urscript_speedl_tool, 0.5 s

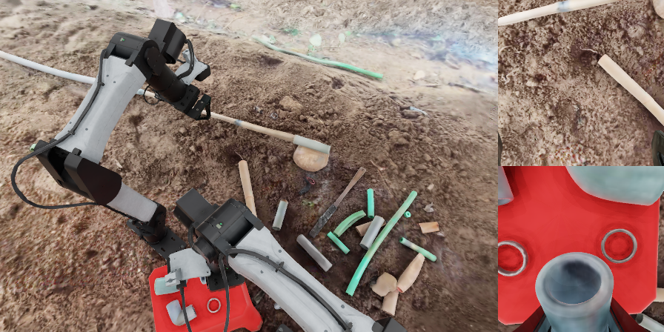R -64 609 151, -16 99 -3, -27 -1 96, 33. L -150 517 551, 28 90 34, 81 -3 -59, 98. Camera 1186, 0 82 57, 100 0 0

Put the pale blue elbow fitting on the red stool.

speedl(in_tool([-0.004, 0.000, 0.017, 0.00, 0.00, 0.00]), a=5) # right
rq_move(255) # right
speedl(in_tool([0.000, 0.000, 0.000, 0.00, 0.00, 0.00]), a=5) # left
rq_move(0) # left
